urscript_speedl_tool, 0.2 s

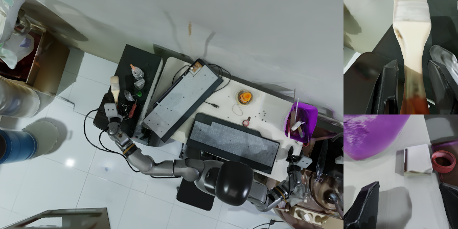R 641 1206 -48, 37 46 81, 91 2 -42, 52. L -267 1049 183, -10 46 88, 99 0 12, 25. Camera 1243, -1 99 11, 100 1 0

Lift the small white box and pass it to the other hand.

speedl(in_tool([-0.003, 0.015, 0.000, -0.08, 0.02, 0.02]), a=5) # right
rq_move(89) # right
speedl(in_tool([-0.005, -0.011, 0.009, 0.05, -0.02, -0.08]), a=5) # left
rq_move(255) # left
